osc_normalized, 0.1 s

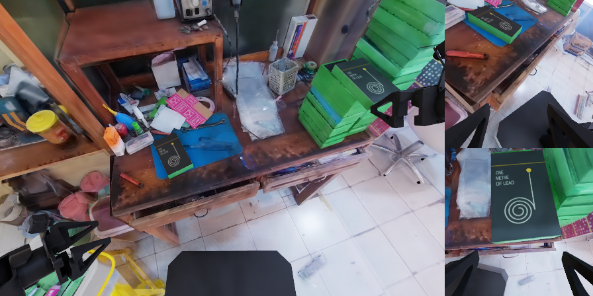R 522 -352 260, 66 14 -74, 21 -98 0, 99. L 293 320 83, 58 -64 -50, -58 -76 30, 68. Base. Camera 218 27 581, 53 1 -85, 0 -100 -1

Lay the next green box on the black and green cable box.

[0.025, -0.021, -0.002, -0.014, -0.024, -0.052, -0.99, 0.000, 0.000, 0.000, 0.000, 0.000, 0.000, -0.39, 0.000, 0.000, 0.000]
